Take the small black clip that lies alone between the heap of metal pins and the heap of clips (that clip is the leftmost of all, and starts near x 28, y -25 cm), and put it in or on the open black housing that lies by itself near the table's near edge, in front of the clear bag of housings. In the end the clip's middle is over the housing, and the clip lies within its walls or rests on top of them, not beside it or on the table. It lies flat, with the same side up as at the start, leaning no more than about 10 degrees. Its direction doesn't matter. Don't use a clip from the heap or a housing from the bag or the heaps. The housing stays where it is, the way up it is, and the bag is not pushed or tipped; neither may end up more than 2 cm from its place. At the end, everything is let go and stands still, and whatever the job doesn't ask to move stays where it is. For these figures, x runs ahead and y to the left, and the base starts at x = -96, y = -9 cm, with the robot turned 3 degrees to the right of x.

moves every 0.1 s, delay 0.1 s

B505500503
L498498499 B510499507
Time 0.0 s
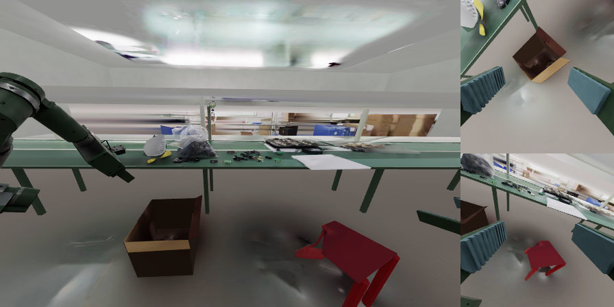C517 R613547312496535594595473514086e686560223 L403550357498582557579536450086e344546318 E500519

L498498499 B515499510
B518498510
B520498512
B520497512
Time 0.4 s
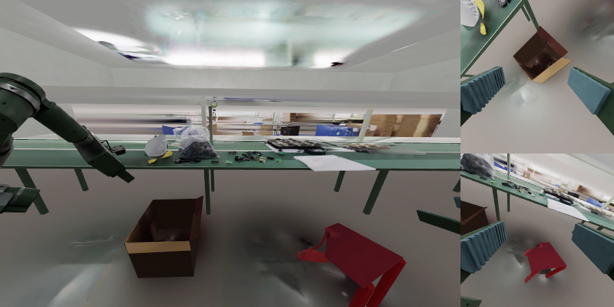C519 R616550310496534594595473514086e690562222 L406553355498582557579536450086e347549315 E500519

B520497512
B520497512
B520497512
B520497512
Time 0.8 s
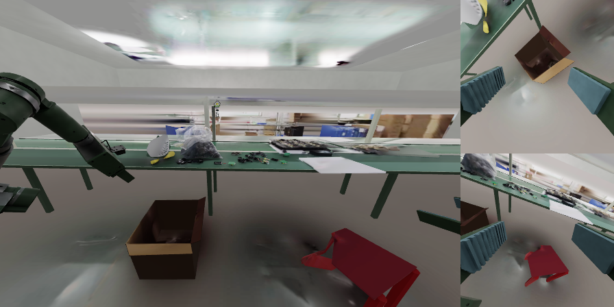C518 R616550308497535594595473513086e688563218 L407553356499582557578536449086e347549318 E500519

B520496512
B520496512
B519496512
B519497512
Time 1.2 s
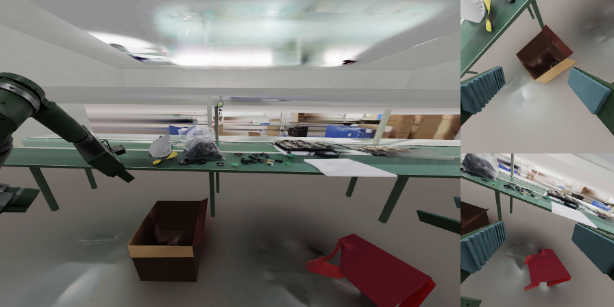C518 R615549310496535594595473514086e688562221 L405552355498582557579536450086e346548316 E500519

B519497512
B520497512
B520497512
B520497512
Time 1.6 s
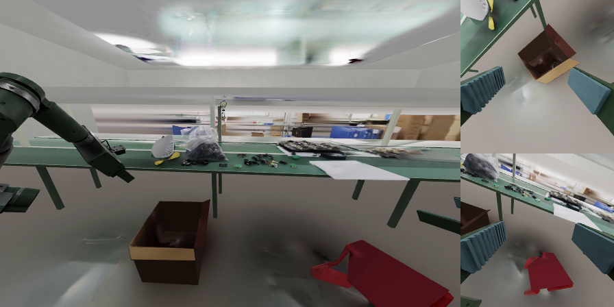C518 R618551307498535594595473512086e690564217 L409554355499582557578536449086e349550317 E500519

B520497512
B520497513
B520496513
B520496512
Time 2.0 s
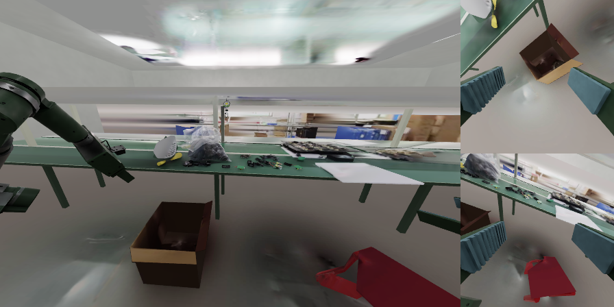C518 R615549308496535594595473514086e689561219 L406551354498582557579536450086e347547315 E500519

B519496512
B519497512
B519497512
B520497512
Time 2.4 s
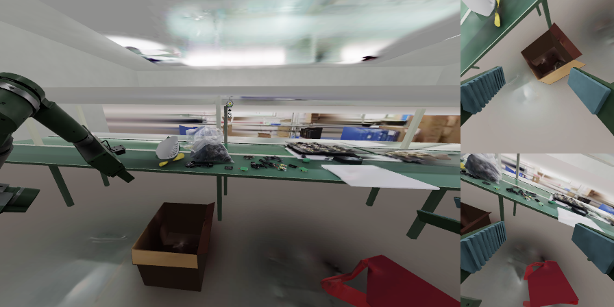C518 R617551308497535594595473513086e690564219 L408554355499582557578536449086e349550316 E500519

B520497512
B520497512
B520497512
B520498512
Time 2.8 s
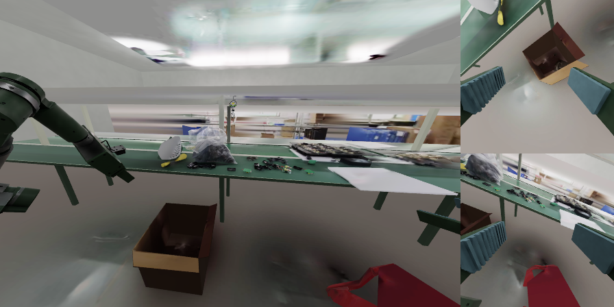C518 R617551309497535594595473513086e690564219 L407554356499582557578536449086e348550317 E500519

B520498513
B520498513
B520498512
B520499512
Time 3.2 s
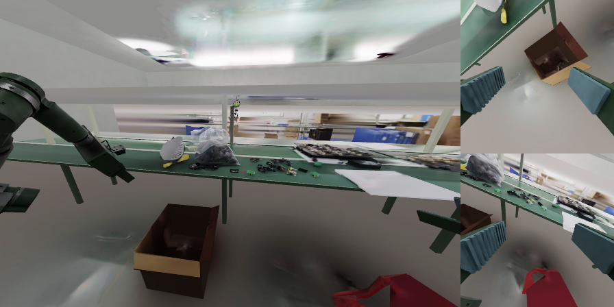C518 R615551308496535594595473514086e689564219 L405554353498582557579536450086e346550314 E500519

B520499512
B520499512
B520499512
B520499512
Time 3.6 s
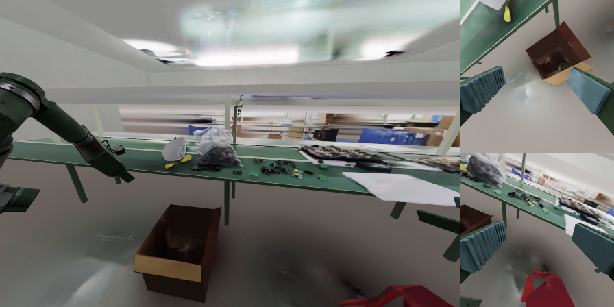C518 R613548310495535594595473515086e688561222 L403551353497582557579536451086e344547313 E500519

B520499512
B520499512
B520499512
B520500512
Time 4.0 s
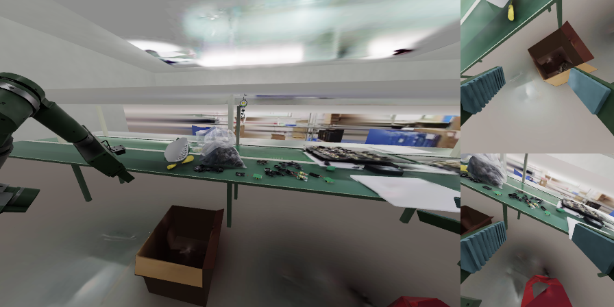C518 R615549307497535594595473513086e688562217 L406552355499582557578536449086e346548316 E500519

B520500512
B520500512
B520499512
B520499512
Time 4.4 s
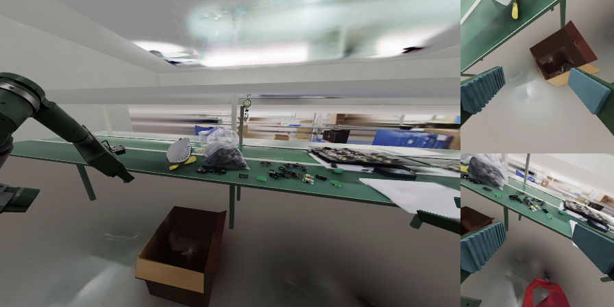C518 R618550309496535594595473514086e691562220 L408552354498582557579536450086e349548315 E500519

B520499512
B520499512
B520499512
B520499513
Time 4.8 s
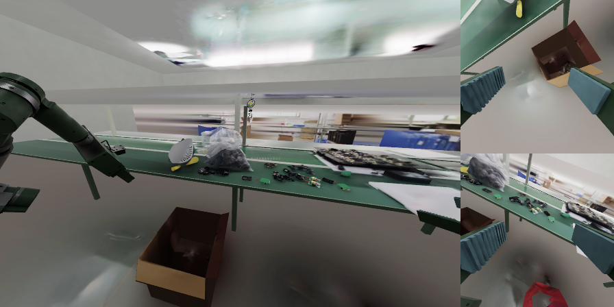C519 R617551309496535594595473514086e690564221 L407554354498582557579536450086e348550314 E500519

B520499513
B520499512
B520499512
B520499512
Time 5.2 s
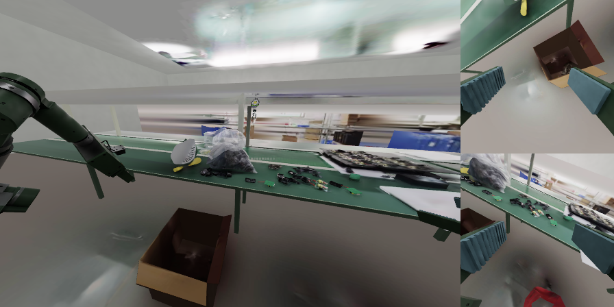C518 R616548311496535594595473514086e689561222 L406551356498582557579536450086e347547317 E500519

B520499512
B520499512
B520499512
B520499512
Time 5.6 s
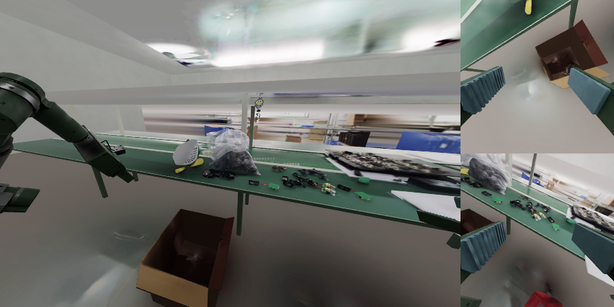C518 R616550310495535594595473515086e691563222 L406553352497582557579536451086e347549312 E500519

B520499512
B521499512
B521500512
B521500512
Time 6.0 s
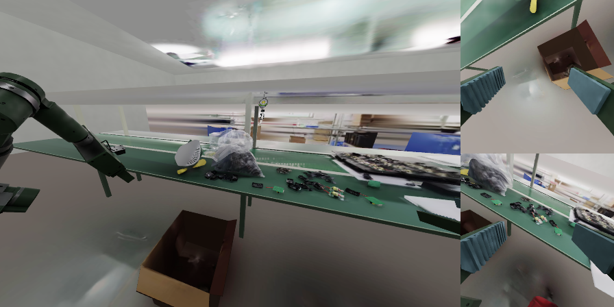C518 R616550309495535594595473515086e690562220 L406552352498582557579536451086e347548312 E500519

B520499512
B520499512
B520499513
B520499512
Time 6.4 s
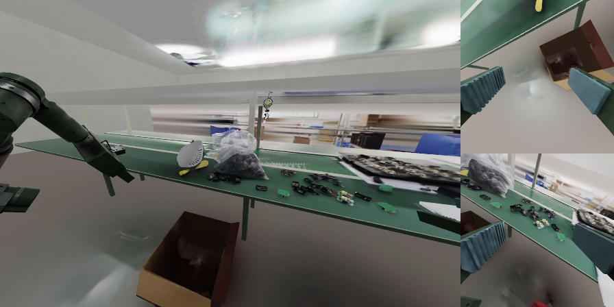C518 R616549307496535594595473514086e690562218 L406552351498582557579536450086e347548311 E500519

B520499513
B520499512
B520499512
B520499512
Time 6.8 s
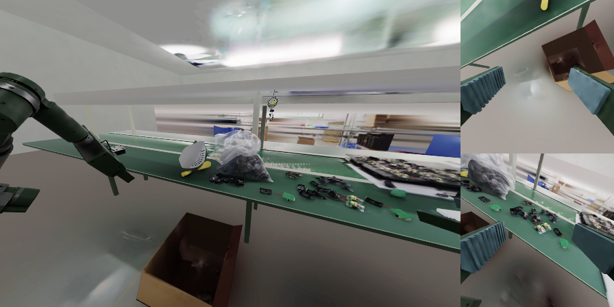C518 R616551309496535594595473515086e690564221 L406554353498582557579536450086e347550314 E500519

B521499512
B521499512
B521499513
B520499512
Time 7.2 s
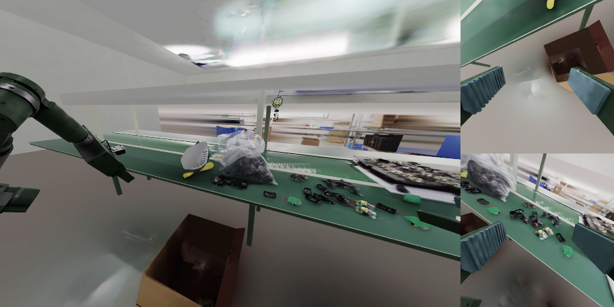C518 R617550311495535594595473515086e691563223 L406553355498582557579536451086e348549315 E500519

B520499512
B520499512
B520499512
B520499513
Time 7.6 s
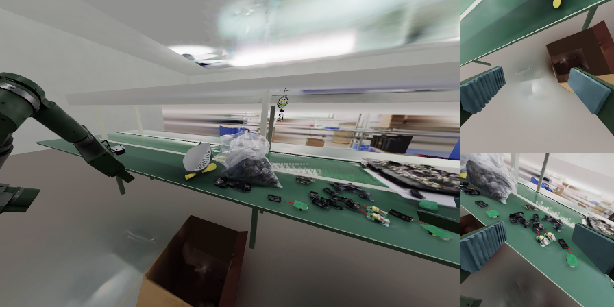C518 R615549310496535594595473514086e689562221 L405552354498582557579536450086e346548315 E500519

B515499509
B510500506
B506500503
hold
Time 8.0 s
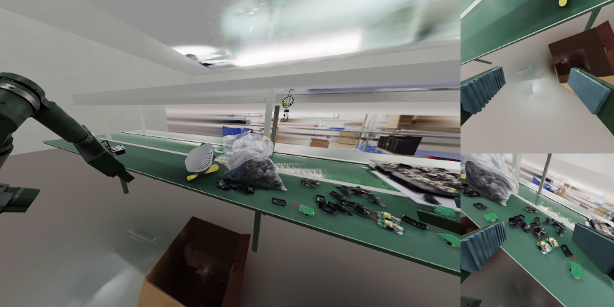C518 R617550310495535594595473515086e692563221 L407553353498582557579536451086e349549314 E500519

hold
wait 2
R501500500e500499499
R503499500498501501500e499495497
R505497501495502503500e498488494
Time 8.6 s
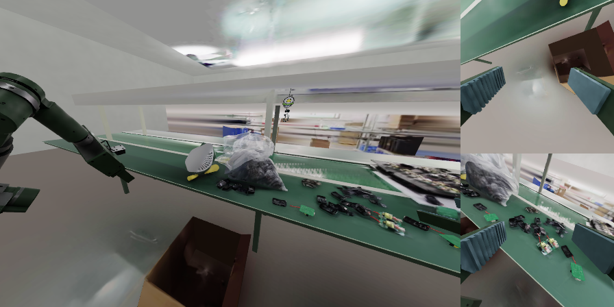C518 R617550309495535594595473515086e691562221 L407553353498582557579536451086e349549314 E500519

R508496503492502504500e497482490
R511495504490503505500e496478488
R513494506489505506500e494471489
R515493509487505506500e493465491
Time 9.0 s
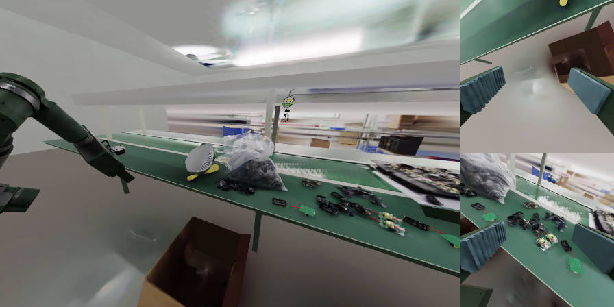C518 R621548311497546589597481513086e690555217 L407553353498582557579536451086e349549314 E500519

R516492513486506506500e491459493
R517492518486507506500e489454498
R518493523485507505500e487450505
R518494528484508505500e486447513
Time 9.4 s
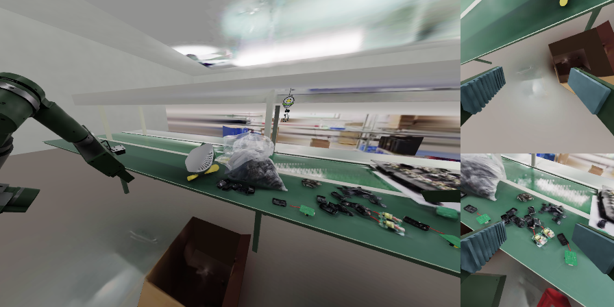C518 R628544317499562578599492507086e686538216 L407553353498582557579536451086e349549314 E500519

R517496534484508505500e484446521
R515500539485508504500e482447530
R514504543485508502500e480450538
R512509547485507502500e479455547
